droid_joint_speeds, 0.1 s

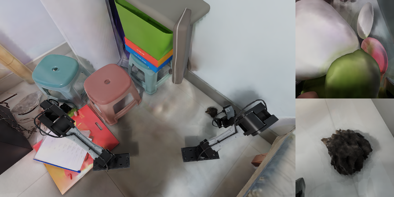R joints -65 117 48 -19 -45 -86, 230 -473 69, 65 28 -71, 38 -93 -2, 98. L joints 47 140 88 -13 9 -4, 376 629 37, 41 22 -89, 72 -67 17, 85. Camera -105 41 1089, 45 -3 -89, -9 -100 -2

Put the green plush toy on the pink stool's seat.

[0.00, 0.00, 0.00, 0.00, 0.00, 0.00, 0.00, 0.01, 0.01, 0.05, -0.06, 0.03, 0.00, 0.27]
